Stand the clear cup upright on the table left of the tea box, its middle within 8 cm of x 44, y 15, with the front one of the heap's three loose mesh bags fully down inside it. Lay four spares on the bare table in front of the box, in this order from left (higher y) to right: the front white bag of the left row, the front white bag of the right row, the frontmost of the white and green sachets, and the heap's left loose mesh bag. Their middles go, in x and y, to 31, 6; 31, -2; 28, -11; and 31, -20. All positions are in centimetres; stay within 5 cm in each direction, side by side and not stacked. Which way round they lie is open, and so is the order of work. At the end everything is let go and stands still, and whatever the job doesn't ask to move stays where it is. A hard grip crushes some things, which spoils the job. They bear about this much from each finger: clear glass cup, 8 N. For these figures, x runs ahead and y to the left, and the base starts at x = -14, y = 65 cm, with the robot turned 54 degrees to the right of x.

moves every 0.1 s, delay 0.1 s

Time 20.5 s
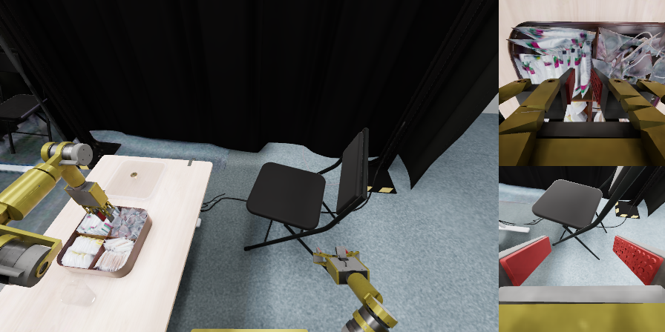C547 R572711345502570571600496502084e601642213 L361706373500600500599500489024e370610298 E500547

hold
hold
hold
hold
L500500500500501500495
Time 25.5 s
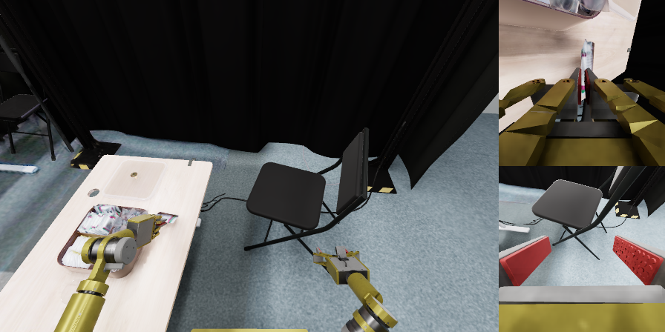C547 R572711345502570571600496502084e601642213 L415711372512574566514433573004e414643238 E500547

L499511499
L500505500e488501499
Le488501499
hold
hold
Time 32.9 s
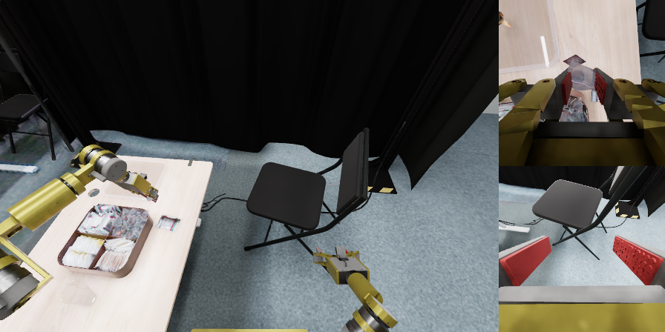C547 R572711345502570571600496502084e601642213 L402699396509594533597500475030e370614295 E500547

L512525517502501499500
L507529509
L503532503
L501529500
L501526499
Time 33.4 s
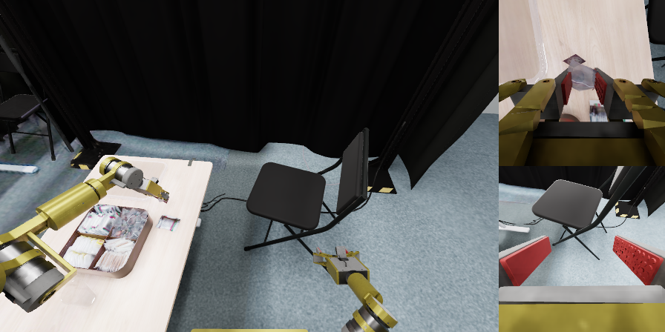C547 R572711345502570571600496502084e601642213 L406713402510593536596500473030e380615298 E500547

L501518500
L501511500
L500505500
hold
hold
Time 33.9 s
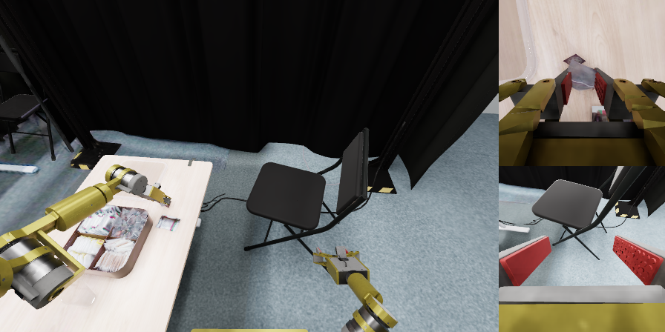C547 R572711345502570571600496502084e601642213 L406720402510593536596500473030e384615299 E500547

hold
L500499500500500500514
L500499500500500500514
L500499500500500500511
hold
hold
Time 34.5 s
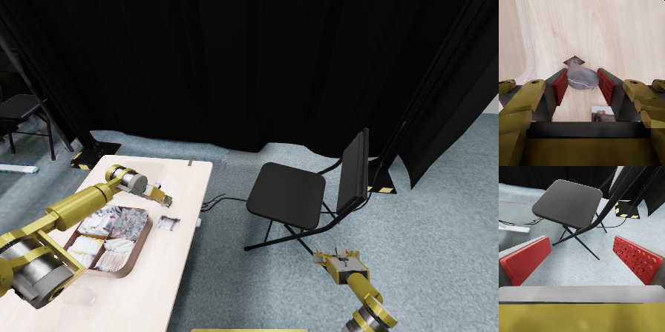C547 R572711345502570571600496502084e601642213 L406720403510593536596500473042e384615299 E500547

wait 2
L500492499499493499500
L499484497497486498500
L499475496495479497500
L499469496494473496500
L499469495495472496500
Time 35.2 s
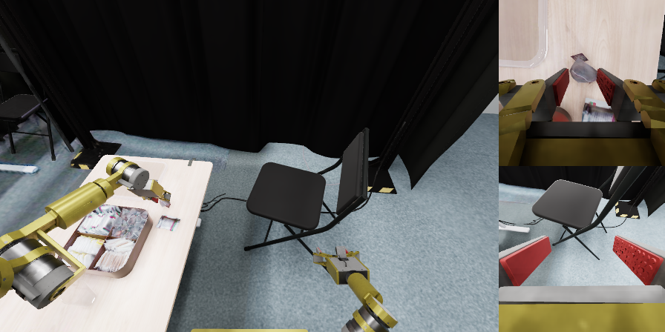C547 R572711345502570571600496502084e601642213 L405713400504595532600496499042e384615299 E500547

L497471491495472496500
L495475488494472496500
L494478486494472496500
L492481482494472496500
L490484480494472496500
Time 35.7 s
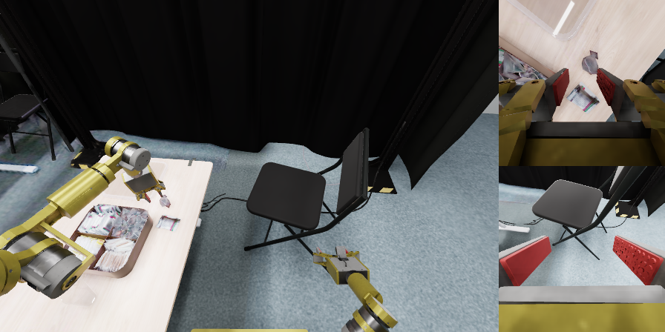C547 R572711345502570571600496502084e601642213 L402700393496598521585492552042e388613301 E500547

L488488477494471496500
L487491474494471496500
L486494472494472496500
L485495471494472496500
L487495474495474496500e505508492
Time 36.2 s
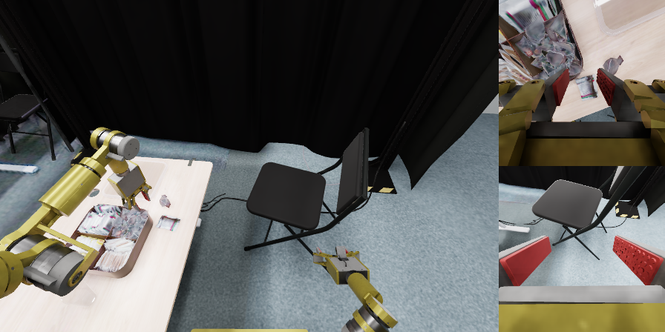C547 R572711345502570571600496502084e601642213 L395694380495600507544495590042e389615300 E500547

L489495477495477496500e506507493
L493497483497484497500
L495498490498490499500
L498499495499495499500
hold
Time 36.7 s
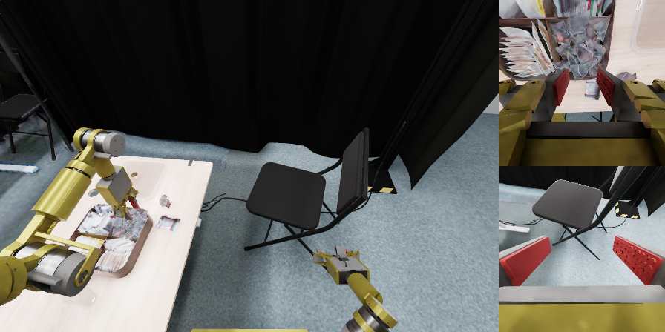C547 R572711345502570571600496502084e601642213 L391692371499600500514500599042e390618297 E500547

hold
hold
hold
L501508499
L502516497
L503522495
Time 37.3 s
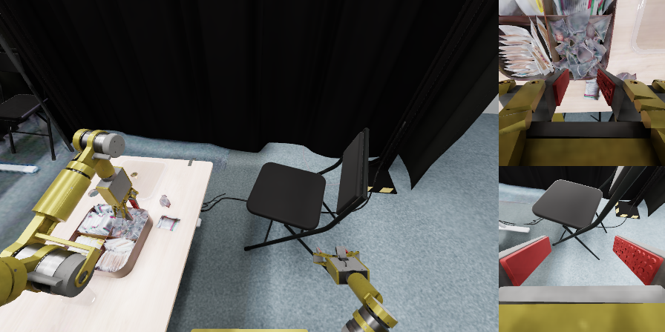C547 R572711345502570571600496502084e601642213 L391694371500600501513500599042e390619296 E500547

L504525495
L503523496
L502519497
L501516499
L500515499499499500500
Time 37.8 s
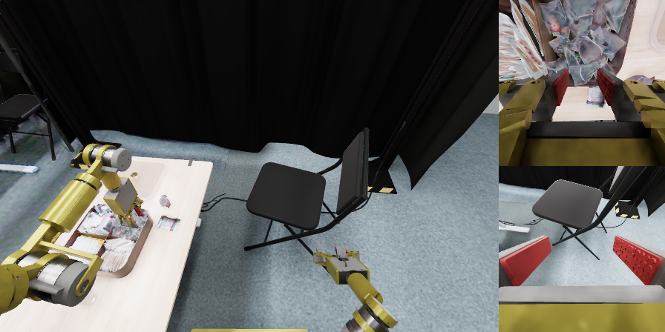C547 R572711345502570571600496502084e601642213 L392705369500600500513500599042e391621293 E500547

L500512499
L500510500
L500505500
hold
hold
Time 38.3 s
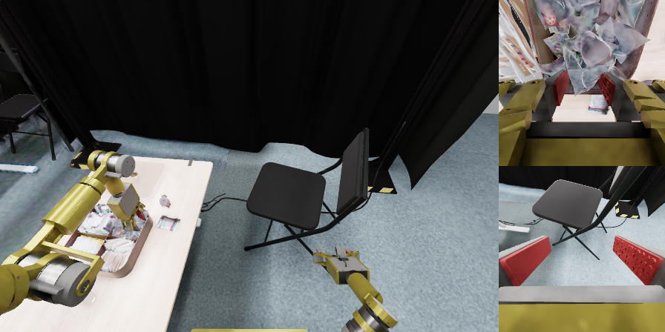C547 R572711345502570571600496502084e601642213 L392711368500600499512501599042e391621293 E500547

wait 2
L500500500501500500495
L500500500501500500495
L500500500500500500495
L500499500500500500495
L500500500500500500495
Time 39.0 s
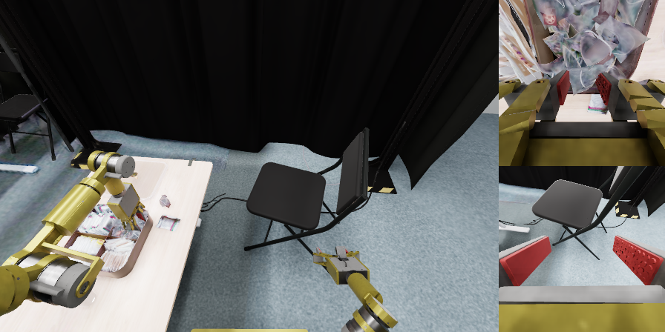C547 R572711345502570571600496502084e601642213 L392711368500600500513500599036e391622293 E500547

L500500500500500500495
L500499500500500501495
L500500500500500500495
L501500500500500500495
L500499500500500500495
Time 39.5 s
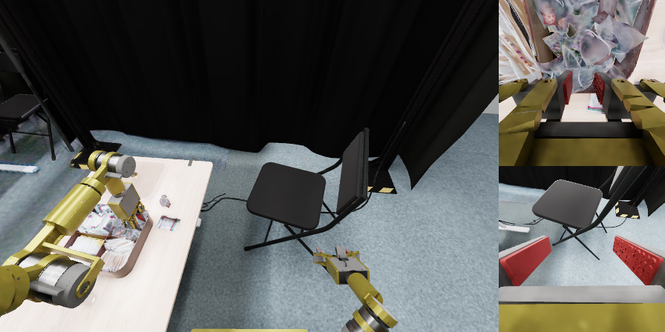C547 R572711345502570571600496502084e601642213 L392711369499600500512500599028e391622293 E500547

L500500500500500500495
L500500500500500500495
L500500500500500500508
hold
hold
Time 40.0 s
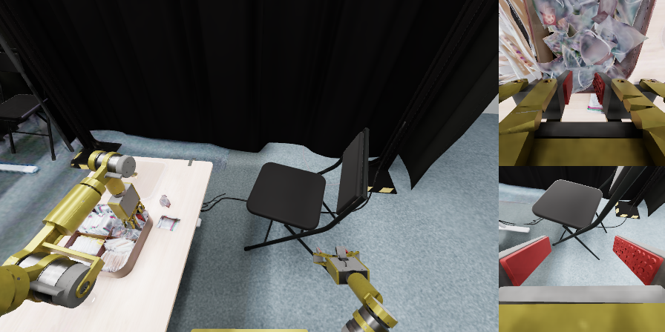C547 R572711345502570571600496502084e601642213 L392711369499600500512500599028e391622293 E500547

hold
L500492500
L500484500
L500473500
L500465500
L494465490
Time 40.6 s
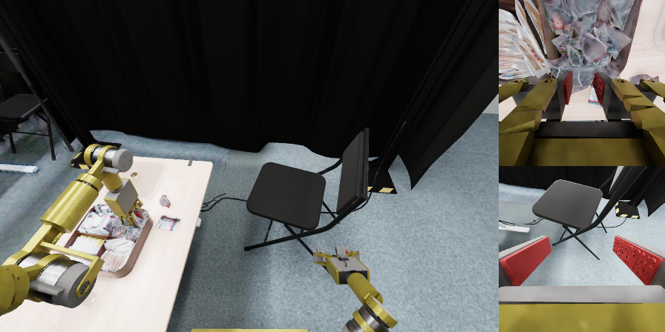C547 R572711345502570571600496502084e601642213 L393703368499600499513501599028e391622292 E500547

L489467479
L483483463
L478495453
L475502447
L475503447
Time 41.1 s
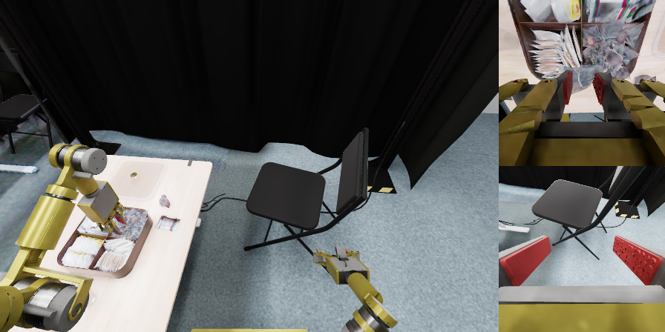C547 R572711345502570571600496502084e601642213 L385691351500600500512500599028e387630281 E500547

L475503446
L475503446e497517456
L475502448e500514458
L477502449
L480502455
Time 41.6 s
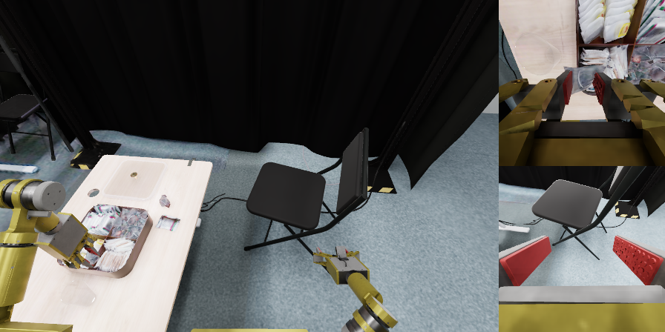C547 R572711345502570571600496502084e601642213 L372692324500600500513500599028e384639259 E500547

L483502461
L486502470
L488501476e508503483
L492500484e512503491
L497501490
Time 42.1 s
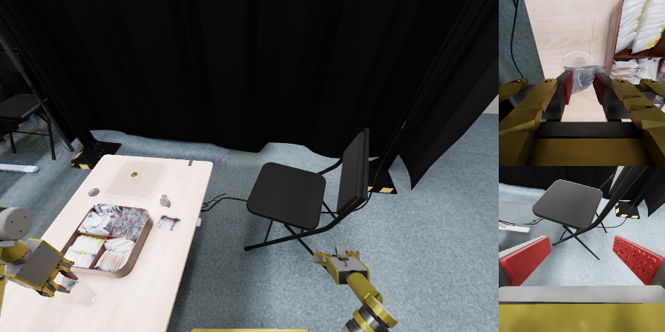C547 R572711345502570571600496502084e601642213 L364693307499600500513500599028e383642245 E500547

L499500496
hold
hold
hold
L501506501
L503512503
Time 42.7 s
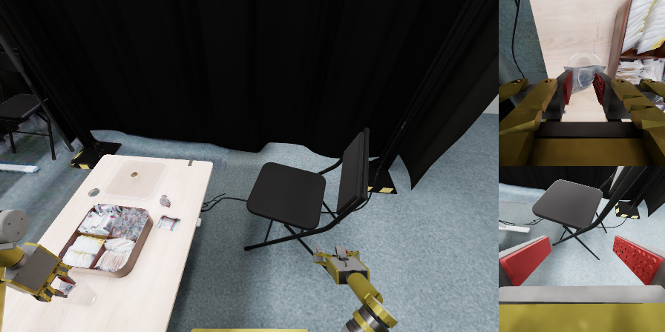C547 R572711345502570571600496502084e601642213 L363694306499600500512500599028e387643244 E500547

L503516502
L502518501e512501497
L501518499e514501497
L502518499
L501514499
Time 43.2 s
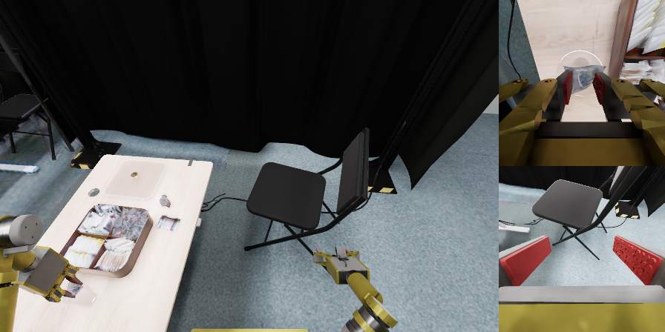C547 R572711345502570571600496502084e601642213 L364702307499600500512500599028e390643243 E500547

L500510499
L500504500
Le505500502
Le505500502
hold
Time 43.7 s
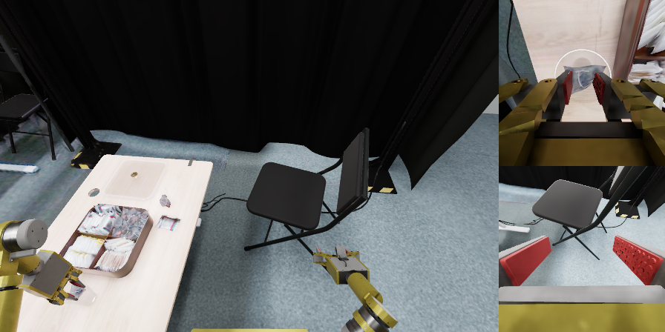C547 R572711345502570571600496502084e601642213 L364706306499600500512500599028e392643241 E500547

hold
hold
L500500500500500500514
L500500500500500500505
hold
hold
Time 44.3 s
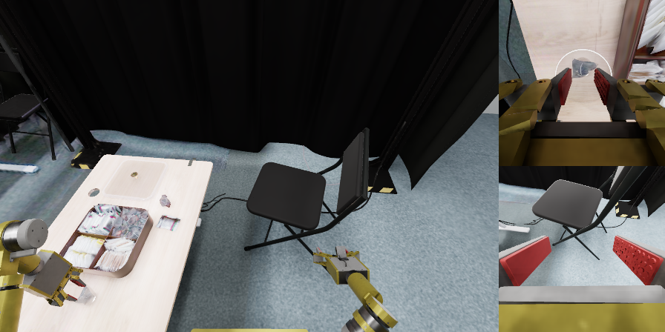C547 R572711345502570571600496502084e601642213 L364706306499600500512500599034e392643241 E500547

hold
hold
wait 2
L500491500
L500482500
L499473501
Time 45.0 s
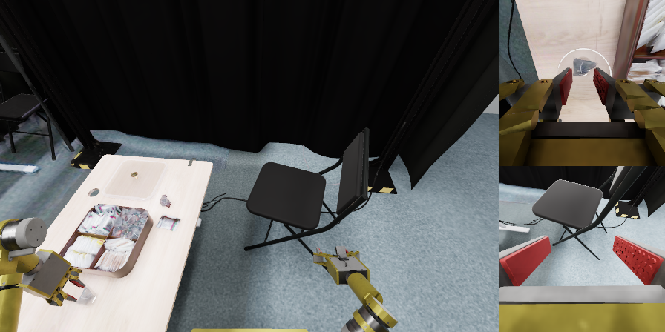C547 R572711345502570571600496502084e601642213 L365704306500600499512501599033e392643243 E500547

L499466501
L498473509501507500500e500497521
L497483516502513499500e497496520
L496496524503521497500
L493505531504528497500
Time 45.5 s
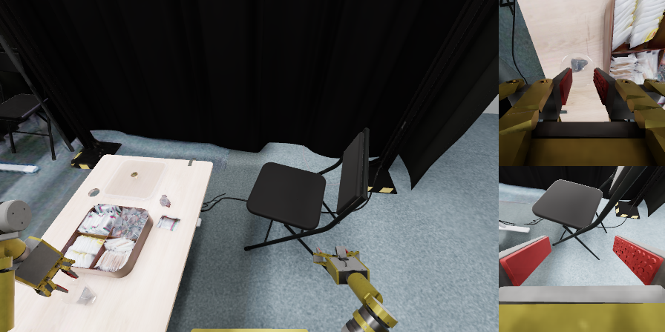C547 R572711345502570571600496502084e601642213 L364692310501600501527499596033e389642251 E500547

L492508531504529497500
L492509531504530497500
L492509531504530497500e475490513
L492508531504530497500e476488516
L493507530504527497500
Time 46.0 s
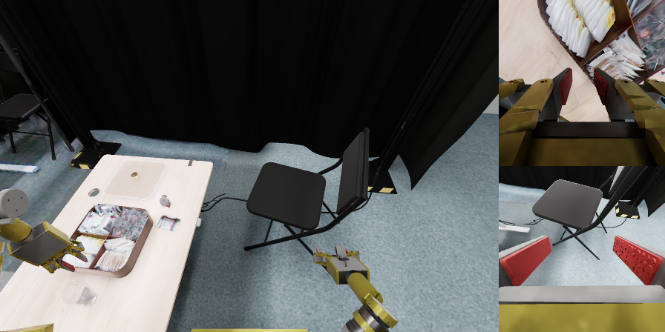C547 R572711345502570571600496502084e601642213 L360697327510599505575489565033e375638256 E500547

L492507526504525498500
L494505519503517499500
L496503511501510499500
L499501505500505499500
L499499502
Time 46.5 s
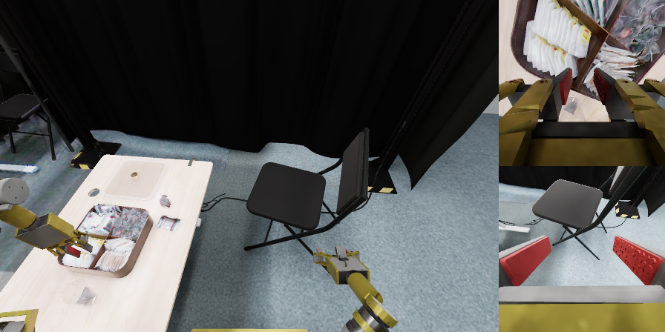C547 R572711345502570571600496502084e601642213 L358700337515599506592483536033e366632262 E500547

hold
hold
hold
hold
L499506501500501500468
L498513501500501500468
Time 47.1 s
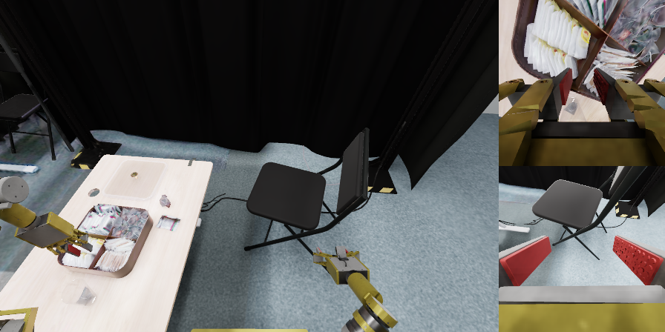C547 R572711345502570571600496502084e601642213 L358700338516599506592483535027e365632262 E500547

L498517501500500500479
L498518501
L499520500
L500521500
L501521499
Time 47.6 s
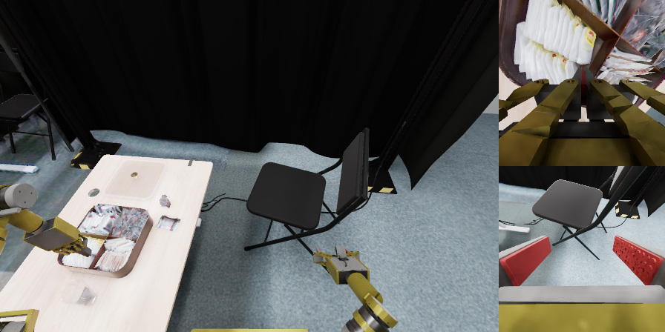C547 R572711345502570571600496502084e601642213 L357709339516599507592483535000e365632262 E500547

L501519499
L502516499
L502513499
L502511499
L502509499
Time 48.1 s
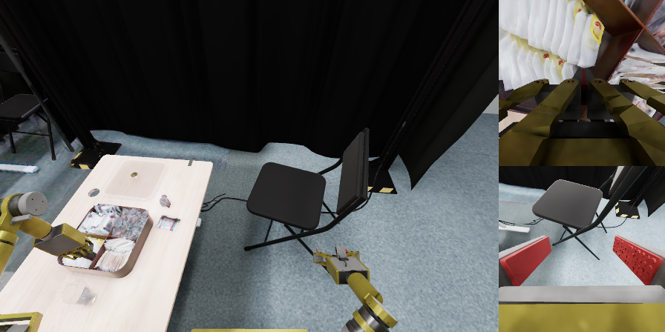C547 R572711345502570571600496502084e601642213 L357718339516599506592483535000e367633262 E500547

L500505500498501504500
L497502500497501508500
L496501500498500505500
L497500500
L496500500
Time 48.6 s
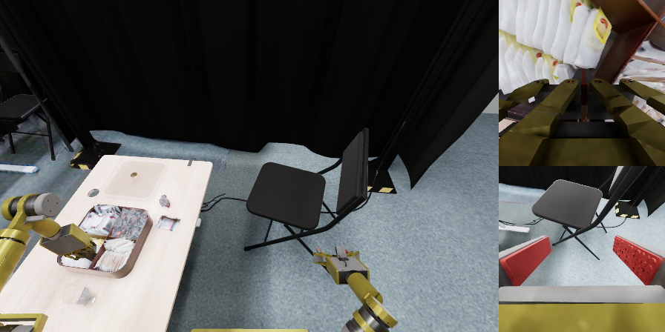C547 R572711345502570571600496502084e601642213 L357720339509600503594490534000e368633263 E500547

L495500500
L495498500
L494496499
L494495499
L494495499
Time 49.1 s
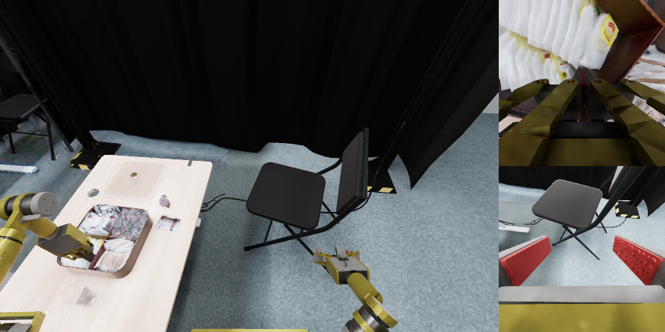C547 R572711345502570571600496502084e601642213 L355720339509600503593490535000e367633263 E500547

L495495499
L495495499
L495495500
L495495500
L495496500
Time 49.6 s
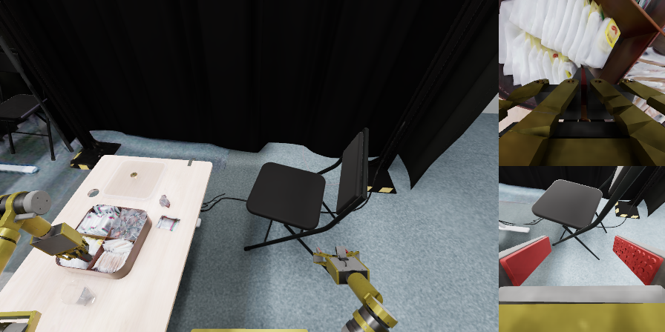C547 R572711345502570571600496502084e601642213 L352717338509600503593490535000e365632263 E500547

L495496500
L494495501
L494495502
L495496503
L495497503
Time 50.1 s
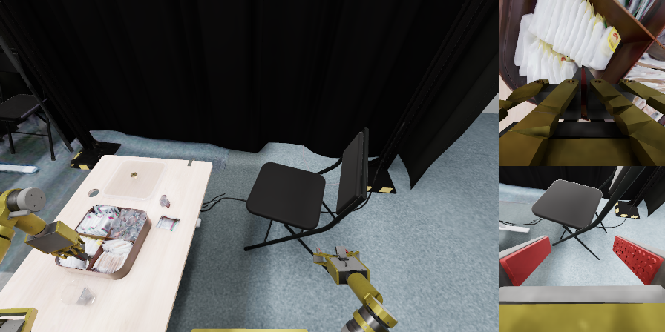C547 R572711345502570571600496502084e601642213 L350715338509600503593490535000e364631264 E500547

L496498503
L496498504
L497498504
L497498504
L498499502
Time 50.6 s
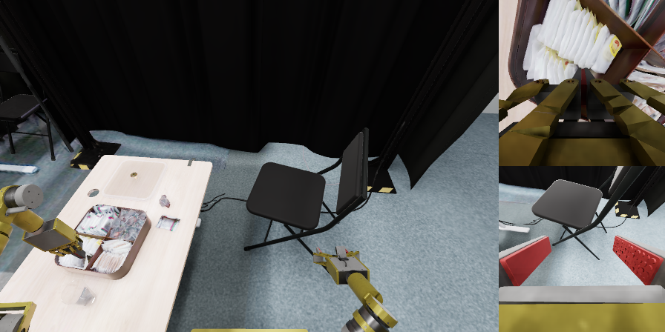C547 R572711345502570571600496502084e601642213 L347714340509600503593490535000e363630266 E500547

L499500501
L501499500
L503498499
L504497497
L504496496
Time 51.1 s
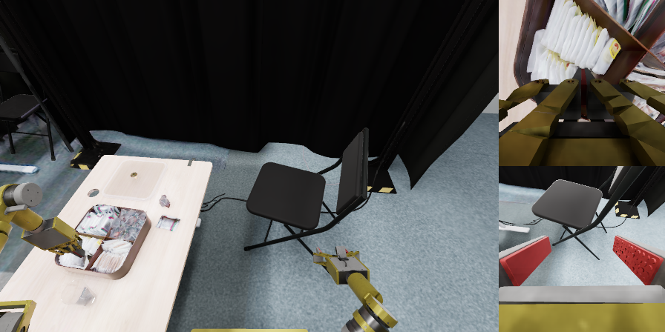C547 R572711345502570571600496502084e601642213 L347713341509600503593491535000e363629266 E500547

L503491495
L502486495
L500483494
L498482493
L498490496
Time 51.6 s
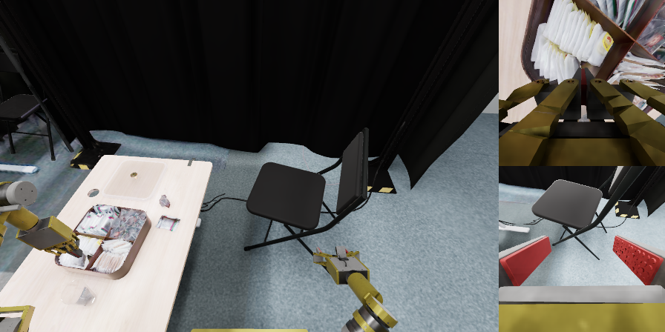C547 R572711345502570571600496502084e601642213 L349707338509600503594491534000e363630264 E500547

L499497500
hold
hold
L497501498500502502528
L494501496499503504528
L492501496498504505524
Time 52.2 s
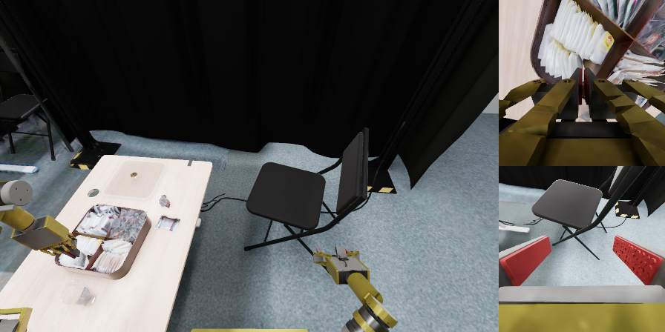C547 R572711345502570571600496502084e601642213 L347706337507600503594492534012e362630263 E500547

L492502497498504505506
L494505497499503504500
L496507497499502503500
L499510499
L501511500
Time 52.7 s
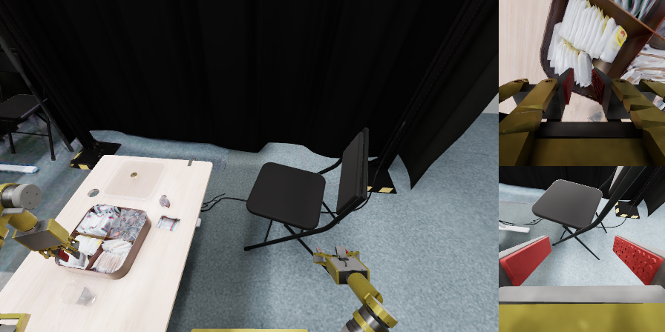C547 R572711345502570571600496502084e601642213 L344708335500600500596500529027e361630262 E500547

L501510500
L502509500
L502504500
hold
hold
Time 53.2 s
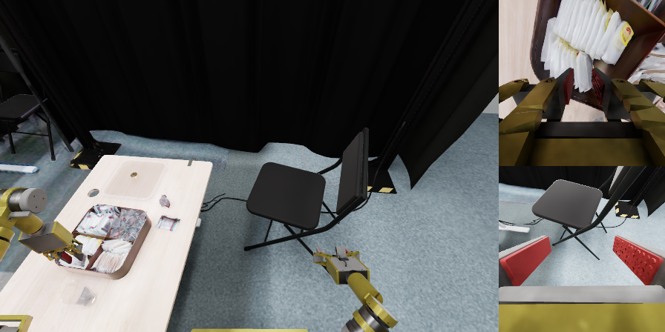C547 R572711345502570571600496502084e601642213 L345712335500600500596500529027e362631262 E500547

hold
L500500500500500500495
L499500500500500500495
L500500500500500500494
L500500500500500500494
L500500500500500500495
L500500500500500500494
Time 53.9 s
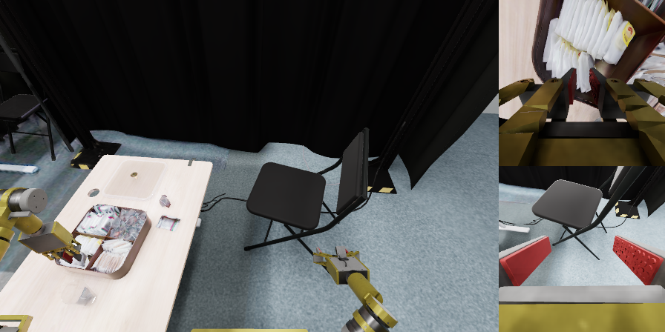C547 R572711345502570571600496502084e601642213 L344712335499600500596501529018e362631262 E500547

L500500500500500500494
L500500500500500500495
L500499500500500500495
L500500500500500500495
L500500500500500500495
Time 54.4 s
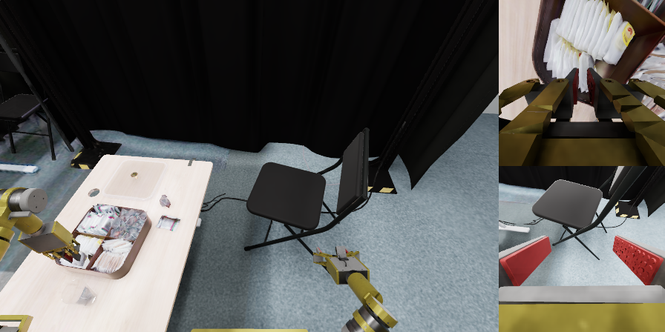C547 R572711345502570571600496502084e601642213 L344712336499600500596500529011e362631262 E500547

L500500500500500500495
L500500500500500500495
L500500500500500500495
L500500500500500500495
L499500500500500500495
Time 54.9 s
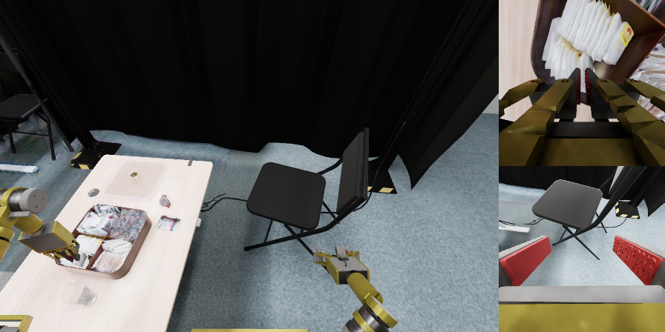C547 R572711345502570571600496502084e601642213 L345712336500600500596500529006e362631262 E500547

L500499500500500500507
hold
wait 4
L501494500
L502488501
L503485502
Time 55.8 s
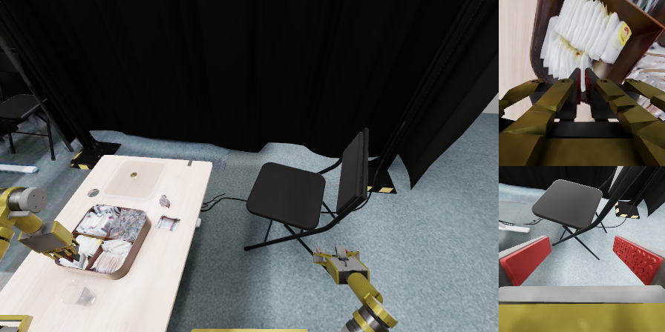C547 R572711345502570571600496502084e601642213 L345711335500600500596500528006e362631262 E500547

L503484502
L504476504504496498500
L504468505506493496507
L512465505508491494500
L520464505511489493500
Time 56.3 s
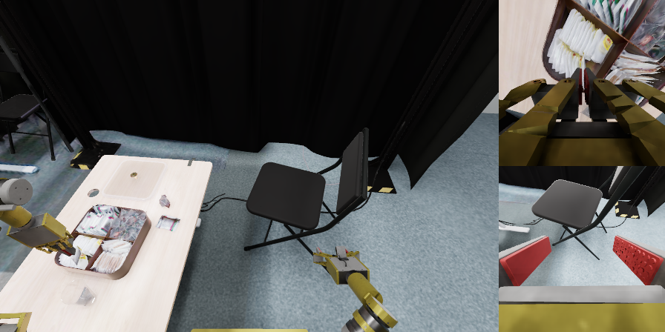C547 R572711345502570571600496502084e601642213 L348698337503600506594495534003e364632260 E500547

L539480499512488492500
L555496494511488492507
L562503491511488492500
L563504492511487491500
L563504490511488491500e660495510
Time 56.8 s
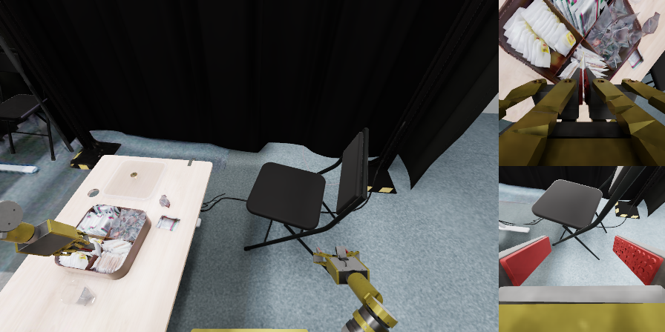C547 R572711345502570571600496502084e601642213 L372691336513595530581473552002e384640248 E500547

L561506492508489490500e656474514
L556504491506490491500e590464491
L540505493504493493500
L521502493505495498500
R500503499 L528504489506494498500
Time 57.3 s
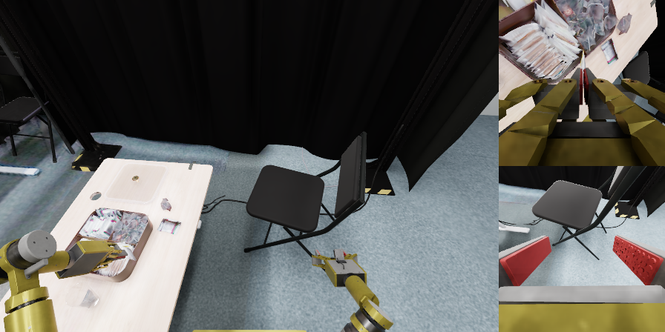C546 R576711344501570571600496502084e605636212 L397695331518588545567456559002e428634234 E500547

R499506499 L527515493505494497500
R499508499 L523528489501498498500
R499510499 L510532496e483501480
R500509499 L505534497e474504486
R500506499 L500531498
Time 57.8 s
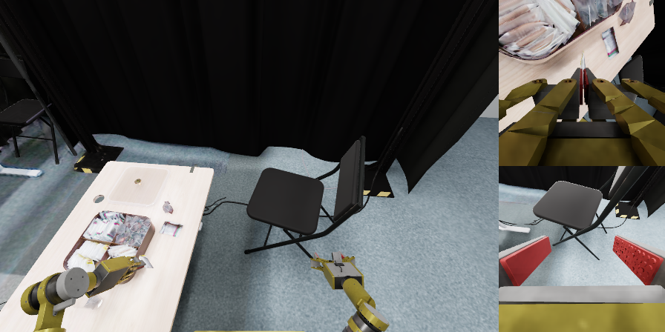C547 R573719344502570571600496502084e601640213 L404714331517584552562450560002e421637216 E500547

R499503500 L500528498
R499502500 L500519499e477503494
L500511500e472503492
L500506498
L500502499
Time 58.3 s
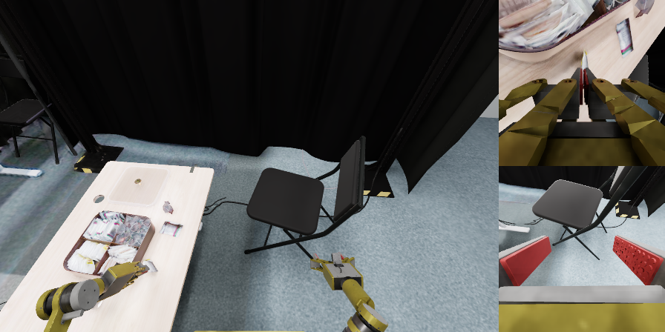C547 R573720344501570571600496502084e600640213 L404725331517584552562450561002e411638213 E500547

hold
hold
hold
L497497496500501500517
L493495493500501500517
L493491493500502500513e474499489
